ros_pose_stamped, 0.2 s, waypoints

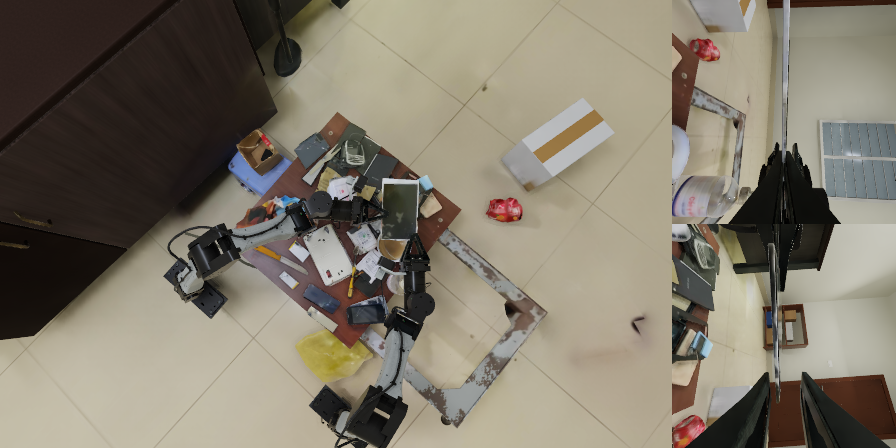R 525 -116 245, 77 63 -1, 1 0 100, 28. L 529 -11 240, 58 -81 -2, 1 -1 100, 3. Camera 302 -34 1282, 12 10 -99, 64 -77 0
right_pose: {position: {x: 0.5255, y: -0.1160, z: 0.2450}, orientation: {x: 0.306, y: 0.640, z: 0.638, w: 0.300}}
right_gripper: {position: 0.0282}
left_pose: {position: {x: 0.5289, y: -0.0105, z: 0.2402}, orientation: {x: 0.678, y: 0.221, z: 0.213, w: 0.669}}
left_gripper: {position: 0.0030}

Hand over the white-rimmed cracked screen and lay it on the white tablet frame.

right_pose: {position: {x: 0.4911, y: -0.1446, z: 0.2454}, orientation: {x: 0.309, y: 0.641, z: 0.635, w: 0.301}}
right_gripper: {position: 0.0302}
left_pose: {position: {x: 0.5210, y: 0.0012, z: 0.2427}, orientation: {x: 0.676, y: 0.225, z: 0.217, w: 0.667}}
left_gripper: {position: 0.0000}
